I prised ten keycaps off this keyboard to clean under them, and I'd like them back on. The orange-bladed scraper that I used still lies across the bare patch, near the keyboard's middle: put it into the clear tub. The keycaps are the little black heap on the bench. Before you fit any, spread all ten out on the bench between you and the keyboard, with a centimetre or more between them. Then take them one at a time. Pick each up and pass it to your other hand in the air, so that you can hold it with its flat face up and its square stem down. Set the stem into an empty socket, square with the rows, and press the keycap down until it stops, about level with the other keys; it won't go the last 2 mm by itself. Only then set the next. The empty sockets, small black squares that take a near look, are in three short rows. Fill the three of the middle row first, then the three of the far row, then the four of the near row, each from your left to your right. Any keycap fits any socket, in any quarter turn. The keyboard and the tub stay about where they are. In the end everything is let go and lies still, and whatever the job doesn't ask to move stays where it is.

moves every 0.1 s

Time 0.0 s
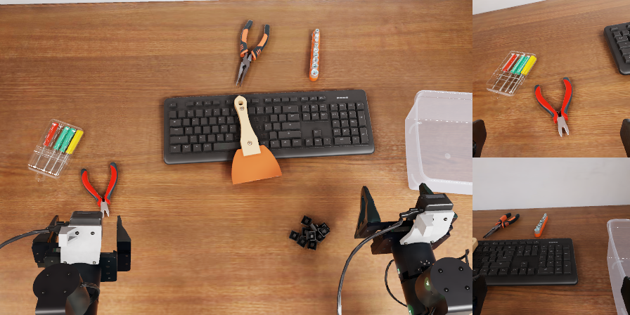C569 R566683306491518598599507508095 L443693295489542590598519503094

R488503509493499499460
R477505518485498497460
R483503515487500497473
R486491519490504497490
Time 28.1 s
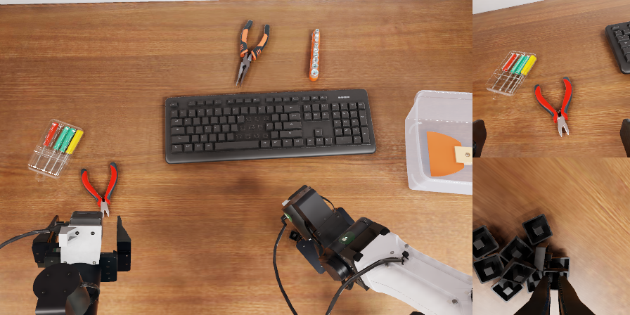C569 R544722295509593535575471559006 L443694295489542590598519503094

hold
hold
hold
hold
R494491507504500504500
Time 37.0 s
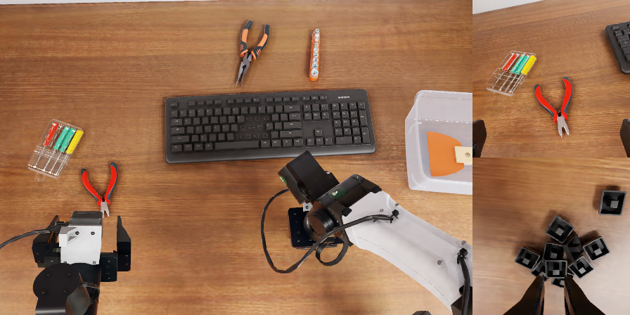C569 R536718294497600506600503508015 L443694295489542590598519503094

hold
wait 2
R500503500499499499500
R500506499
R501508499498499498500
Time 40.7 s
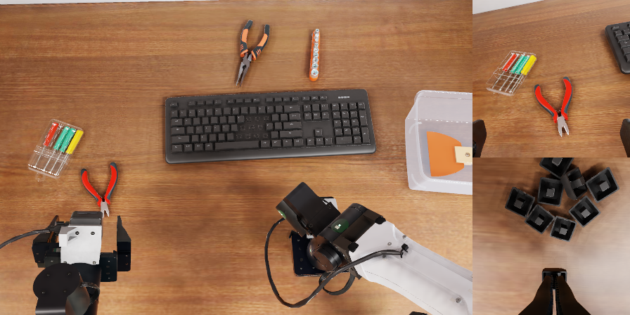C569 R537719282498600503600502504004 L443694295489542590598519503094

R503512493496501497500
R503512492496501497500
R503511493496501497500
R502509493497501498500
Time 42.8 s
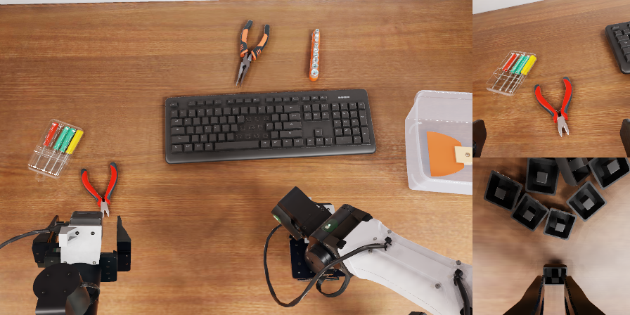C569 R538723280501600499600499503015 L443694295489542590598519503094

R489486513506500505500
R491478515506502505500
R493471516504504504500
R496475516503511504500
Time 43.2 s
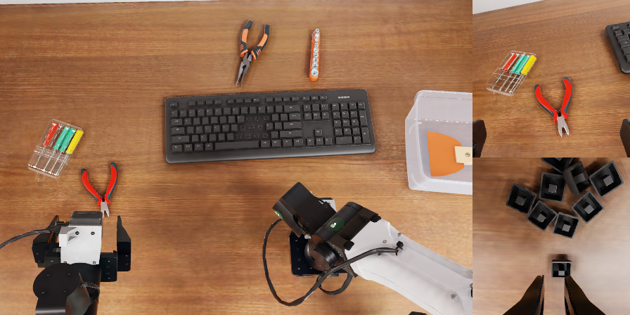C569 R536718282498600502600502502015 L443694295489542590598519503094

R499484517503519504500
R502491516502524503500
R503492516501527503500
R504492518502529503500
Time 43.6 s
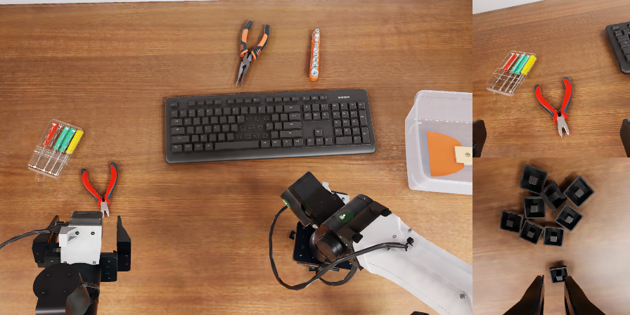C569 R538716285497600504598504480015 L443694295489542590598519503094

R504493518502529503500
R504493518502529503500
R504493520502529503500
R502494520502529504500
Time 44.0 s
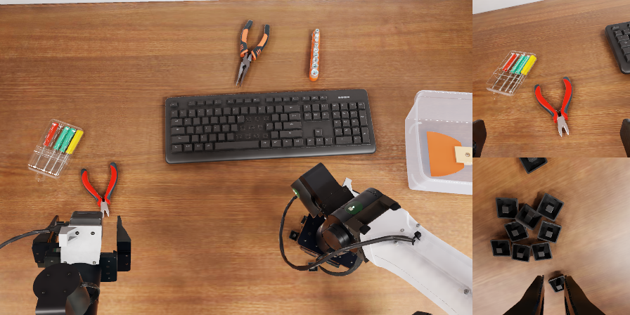C569 R541716288496600504588505453015 L443694295489542590598519503094

R502496519502529504500
R501501515500522502500
R500505512499515500500
R499507510498509499500
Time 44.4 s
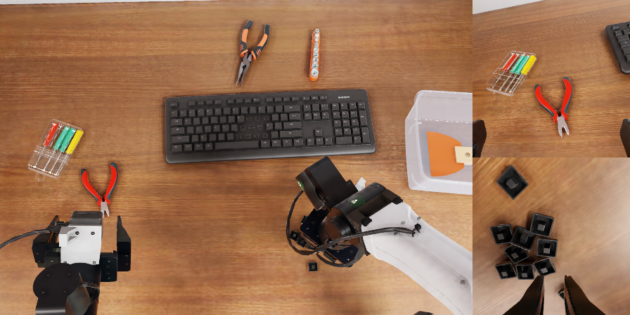C569 R542717290496600505578506437015 L443694295489542590598519503094

R499505510498506499500
R499505511499505499500
R499504512499504499500
R499504511499503499500
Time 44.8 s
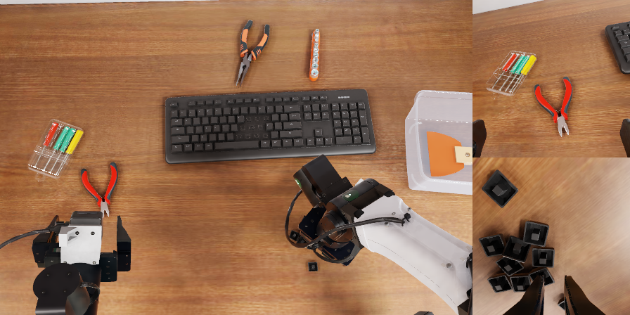C569 R543720291498600501575502434015 L443694295489542590598519503094

R498501511
R497499510
R497497510
R498497510
R498497510
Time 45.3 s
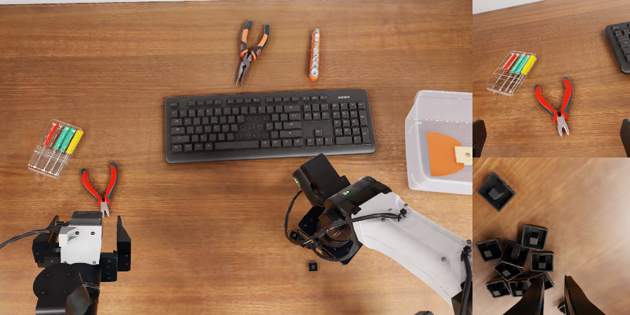C569 R543721291499600500575501434015 L443694295489542590598519503094

R497497510
R498498507
R500499504
R501500502
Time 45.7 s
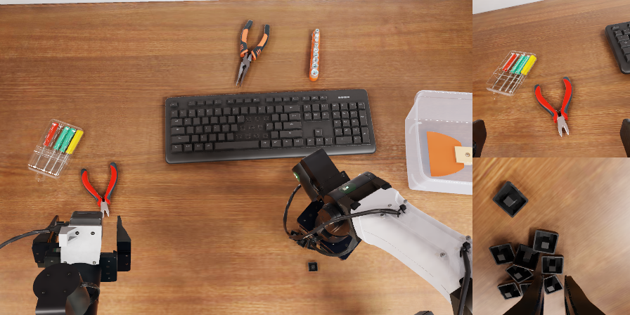C569 R542720293498600501574502433015 L443694295489542590598519503094

hold
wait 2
R500500501501492499500
R500500501501484499500
R500500501501477499500
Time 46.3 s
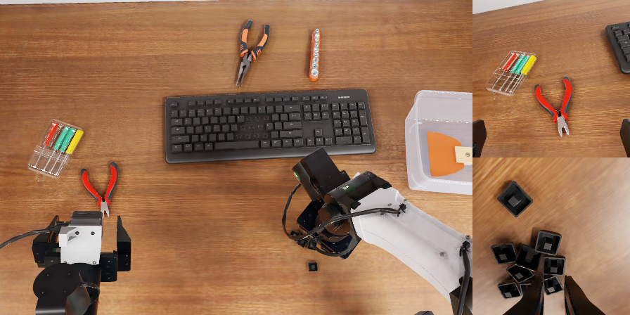C569 R542720293498600501578502438015 L443694295489542590598519503094

R500500500501473499500
R500500500501471499500
R500500500501470499500
R501500500501469498500
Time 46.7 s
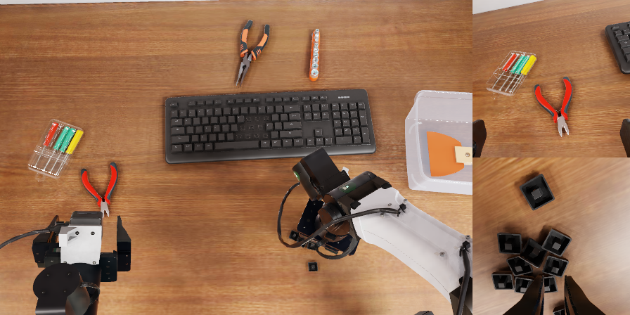C569 R542720293498600501591502460015 L443694295489542590598519503094

R501500500501469498500
R501500500501469499500
R501500501501469499500
R501500501501469498500
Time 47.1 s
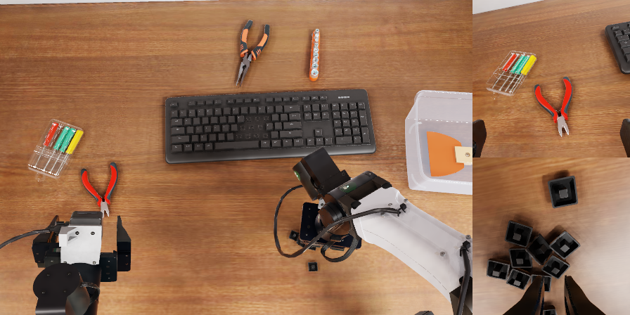C569 R542720293498600501599502483015 L443694295489542590598519503094

R500500500501468498500
R500500500501468499500
R500500500501468499500
R500500500501469499500
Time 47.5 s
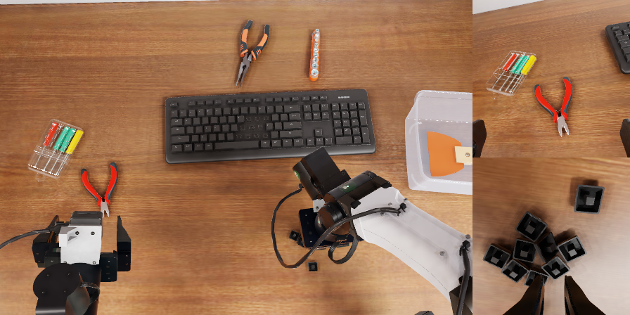C569 R542720293498600501599502516015 L443694295489542590598519503094

R500500500501469499500
R500500500501469499500
R501500500501469499500
R501500500501469499500
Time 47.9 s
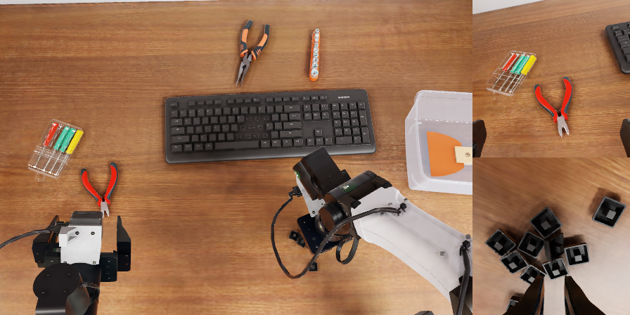C569 R541720293498600501591501542015 L443694295489542590598519503094

R500500500501469499500
R500500500501469499500
R500500500501469499500
R500500500501477499500
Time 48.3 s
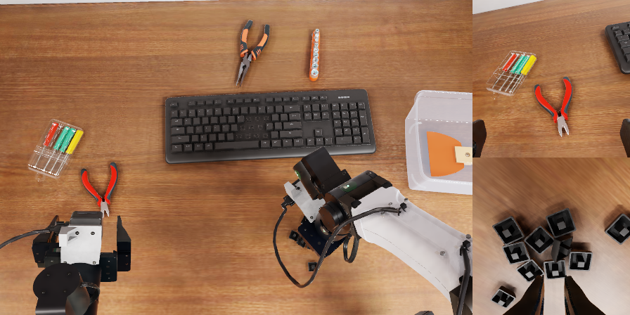C569 R541720293498600501576501565015 L443694295489542590598519503094

R500500500500485499500
R500500500500492499500
R500500500500495499500
R501500499500496500500
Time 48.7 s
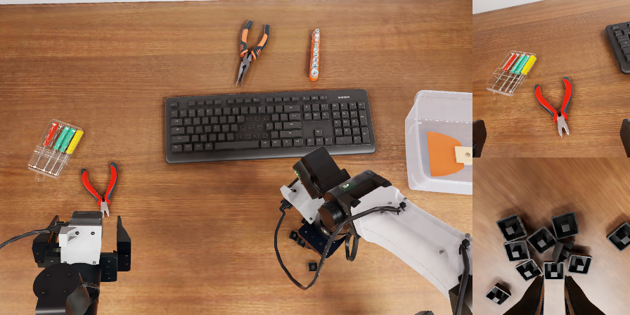C569 R541720293498600501571500571015 L443694295489542590598519503094

hold
hold
hold
hold
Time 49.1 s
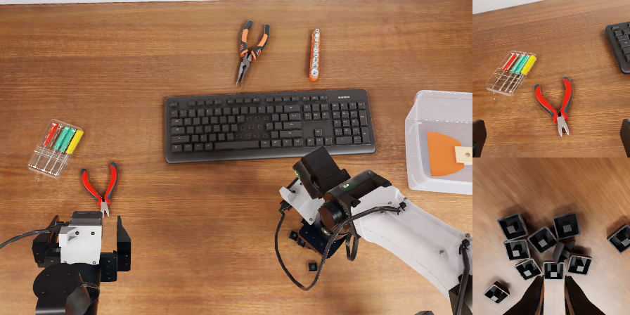C569 R541720293499600501568500573015 L443694295489542590598519503094

R501503499499500499500
R501506499
R501509499497501498500
R502511498497501498500
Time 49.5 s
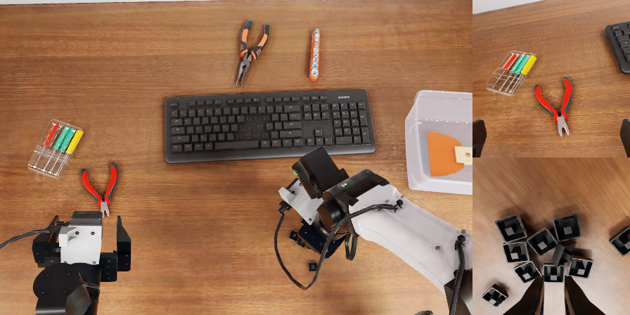C569 R541721293499600501568500573015 L443694295489542590598519503094

R501511498497501498500
R501507500
R501505499
R501503500
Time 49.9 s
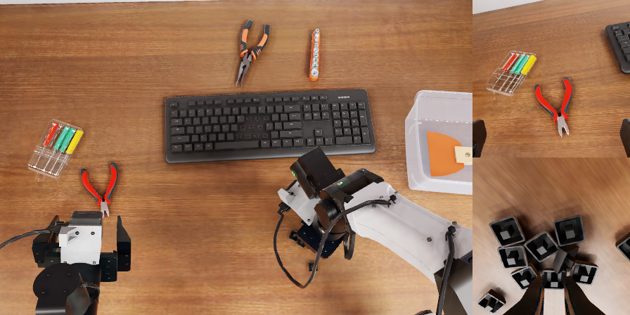C569 R542724293500600498568501573015 L443694295489542590598519503094

R501502500
R501502500
R501502499
R500502499
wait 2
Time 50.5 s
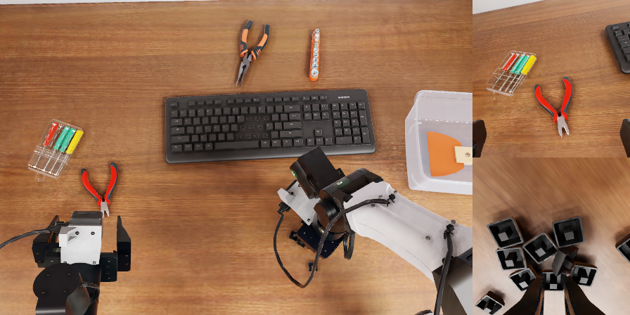C569 R542724293501600498568501573015 L443694295489542590598519503094

hold
R500500499500500500490
R500500499500500500490
hold
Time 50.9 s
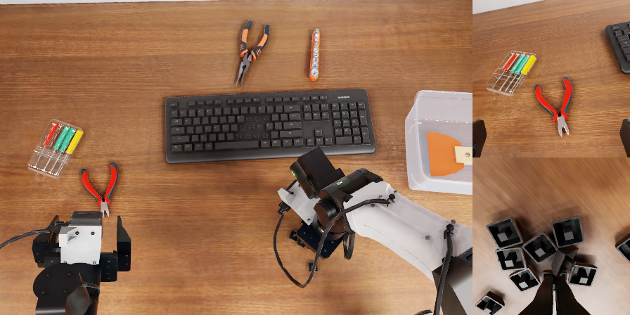C569 R542724293501600498569501573004 L443694295489542590598519503094

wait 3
R496493507503500502500
R492486514506500504500
R493476512506500504500
R494466509506500504500
R496470503505508504500
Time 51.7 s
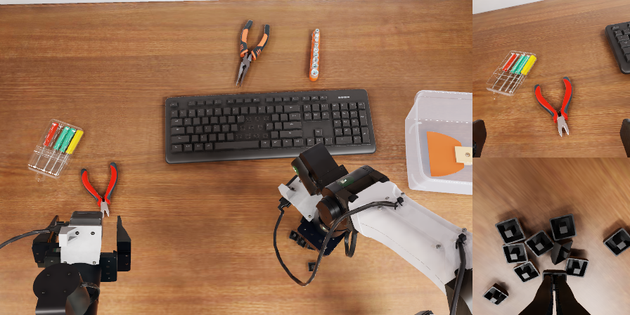C569 R541719294499600501569500572004 L443694295489542590598519503094

R498479499505516504500
R501488493503522504500
R504493486501525504500
R507497480499525504500
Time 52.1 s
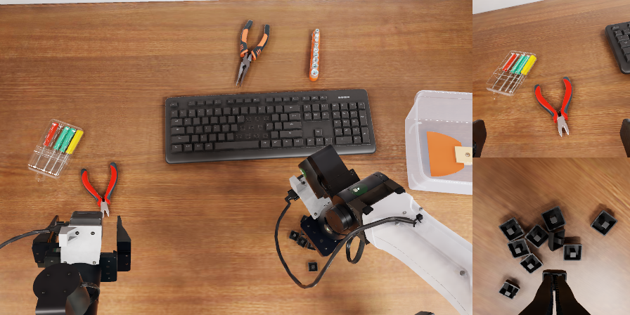C569 R542715293496600507583500556004 L443694295489542590598519503094

R507498479499526504500
R506498479499526504500
R506499478499526504500
R506500478499526503500
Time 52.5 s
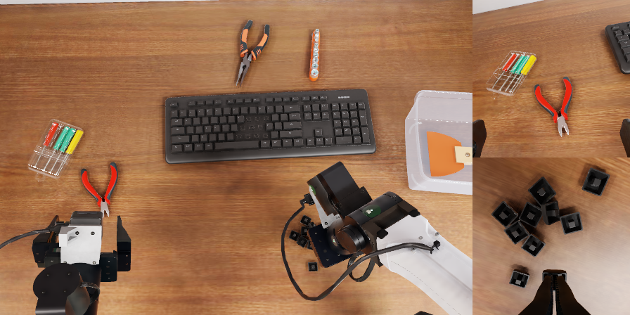C569 R544715288494599509594502533004 L443694295489542590598519503094

R506500479498526503500
R506504481497525502500
R505508482496524501500
R504512486495516499500
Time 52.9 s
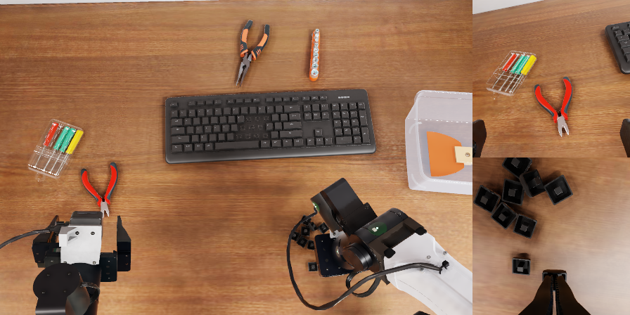C569 R546716282495600507599504510004 L443694295489542590598519503094

R502513491495510498500
R501512495495505498500
R501512495495502497500
R501511495496500497500
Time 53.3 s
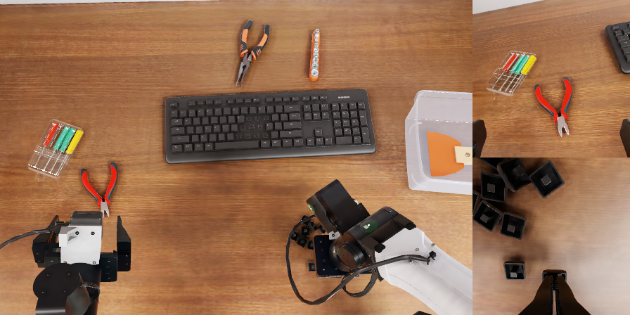C569 R546720281498600503600502503004 L443694295489542590598519503094

R501511496496500497500
R501510496496499497500
R501508496497499498500
R500505497
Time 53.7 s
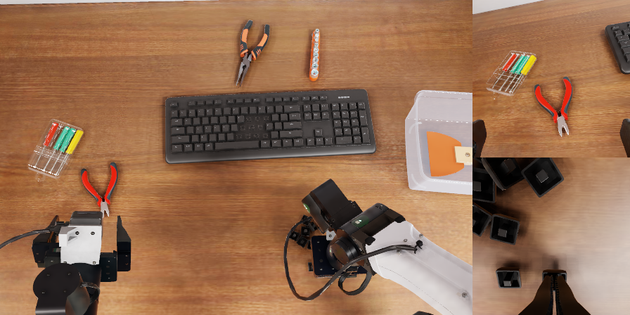C569 R546723281500600499600500503004 L443694295489542590598519503094

R500502498
R501502497
R501502496
R501502496
R501502497
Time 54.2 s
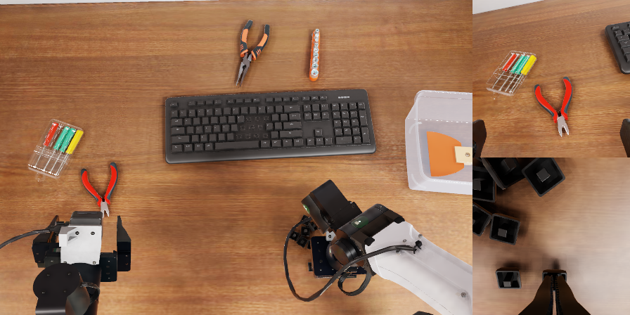C569 R546723281500600499600500503004 L443694295489542590598519503094

hold
hold
hold
hold
R500500500500500500512
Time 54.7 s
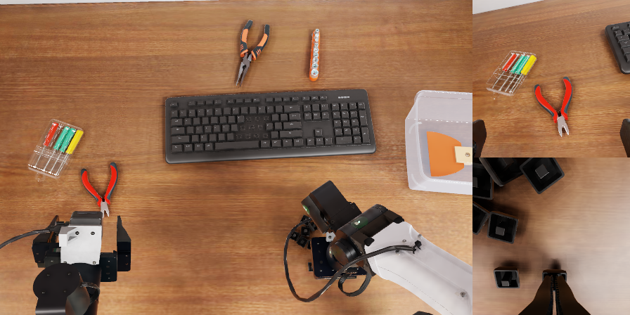C569 R547723280500600499600500503006 L443694295489542590598519503094

R500500500500500500512
R500500500500500500508
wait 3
R495493507503500502500
R490487514506500504500
R489478515506500504500
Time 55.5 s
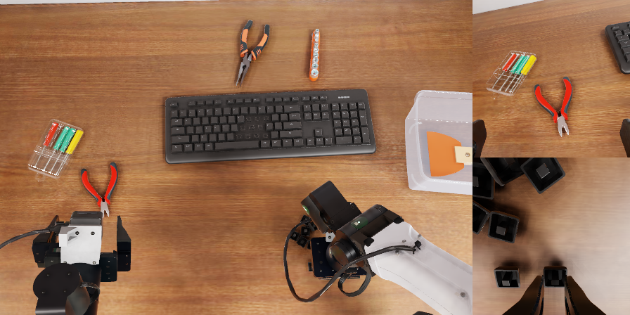C569 R546723280500600499600500503015 L443694295489542590598519503094

R488468516506500504500
R487471516505508504500
R486479516504515504500
R486487515503522504500
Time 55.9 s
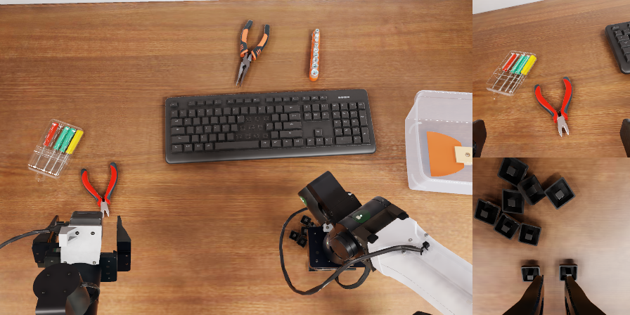C569 R543717284498600503600503497015 L443694295489542590598519503094

R486491514502525504500
R485493513501526504500
R483492515501527504500
R482492518502527504500
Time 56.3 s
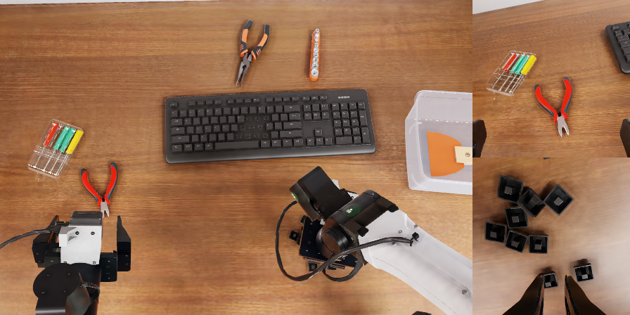C569 R541717286498600502597503477015 L443694295489542590598519503094

R482492518502527505500
R483494516502527505500
R484494515502528505500
R487498512501521503500
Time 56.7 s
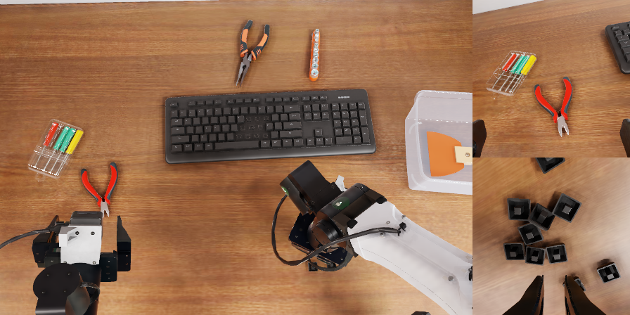C569 R538717289497600503589504454015 L443694295489542590598519503094

R490500511500514502500
R491502510500508501500
R492501510500506501500
R491501510500504500500
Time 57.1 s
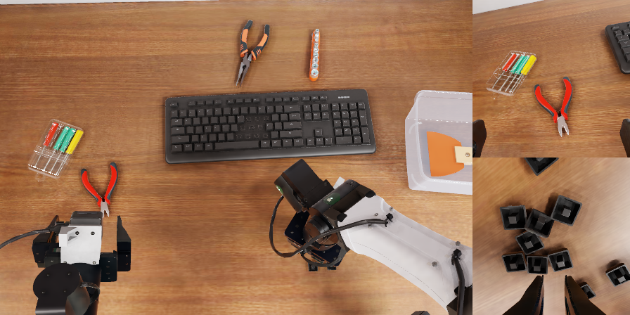C569 R537720290499600501584501445015 L443694295489542590598519503094

R491501510500504500500
R491500510501503501500
R493497510502503502500
R493494509502502502500
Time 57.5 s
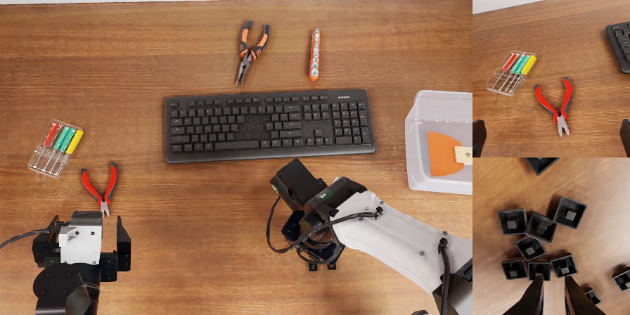C569 R536722290500600499583499444015 L443694295489542590598519503094

R494494509502502502500
R494494509502502502500
R494494508502502502500
R495495506
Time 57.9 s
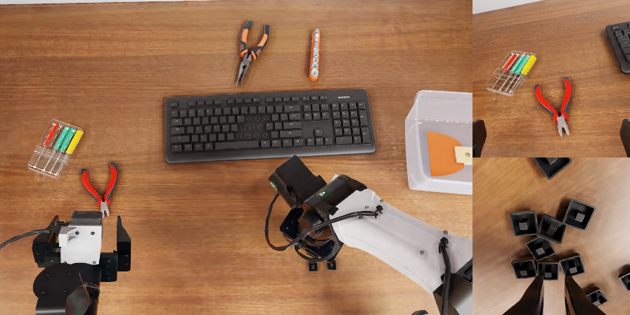C569 R535721292499600501582501443015 L443694295489542590598519503094

R498497503
R499499502
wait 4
R499503499
R499506499499499499500
